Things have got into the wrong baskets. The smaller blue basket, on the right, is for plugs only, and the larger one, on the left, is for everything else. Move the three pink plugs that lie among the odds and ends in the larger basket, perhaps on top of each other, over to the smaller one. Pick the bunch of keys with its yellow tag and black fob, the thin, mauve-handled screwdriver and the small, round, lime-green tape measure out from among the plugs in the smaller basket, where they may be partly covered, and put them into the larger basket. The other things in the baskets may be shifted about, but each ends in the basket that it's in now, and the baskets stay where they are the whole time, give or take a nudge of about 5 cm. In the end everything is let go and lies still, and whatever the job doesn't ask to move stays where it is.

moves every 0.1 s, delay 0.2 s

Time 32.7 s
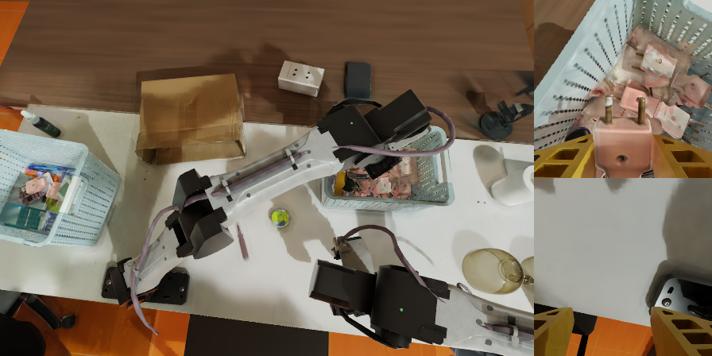C571 R539657243501600499598499518051 L559646315547584528547503412032

L517518497499504497490
L518510497500503496490
L518502498501503495490
L516503497500503496490
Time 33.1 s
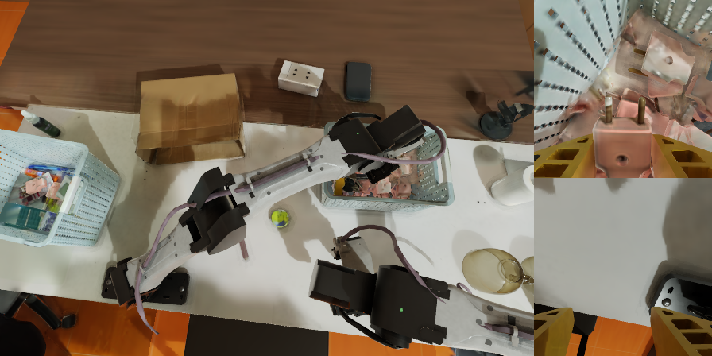C571 R539657243501600499598499518051 L563657316547584527546503411032

L512506496499502497490
L510503495499502498490
L508500495499502498490
L507502494
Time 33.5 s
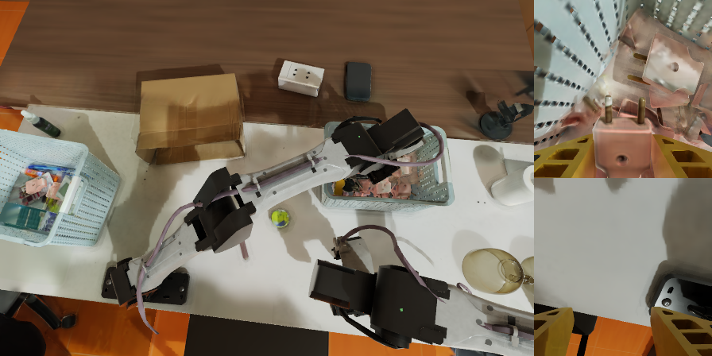C571 R539657243501600499598499518051 L564661317547584527546503411032

L507502494
L505504494498502499490
L503508493498502501490
L503506493
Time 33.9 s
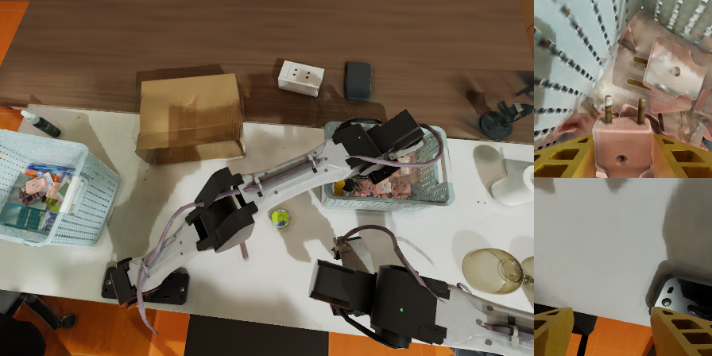C571 R539657243501600499598499518051 L565662317547584527546503411032

L503506493
L503506493
L503506493
L503506493
L503506493
L503506493
L503505494
L503505494
L502505495
L501505495
L500504495
